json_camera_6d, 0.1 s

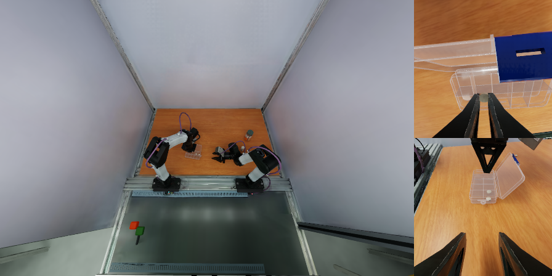R 53 143 967, -90 8 44, 17 -84 51, 36. L -138 108 999, -1 53 85, 96 23 -14, 10. Camera 967, 0 -50 -86
{"right": {"position": [0.053, 0.143, 0.967], "rotation": [-0.409, -0.536, -0.738, 0.174, -0.840, 0.514], "gripper": 0.036}, "left": {"position": [-0.138, 0.108, 0.999], "rotation": [0.272, -0.813, 0.514, 0.962, 0.234, -0.138], "gripper": 0.010}}

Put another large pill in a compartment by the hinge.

{"right": {"position": [0.053, 0.143, 0.967], "rotation": [-0.410, -0.537, -0.738, 0.175, -0.840, 0.514], "gripper": 0.036}, "left": {"position": [-0.126, 0.108, 0.998], "rotation": [0.202, -0.831, 0.518, 0.979, 0.180, -0.092], "gripper": 0.006}}
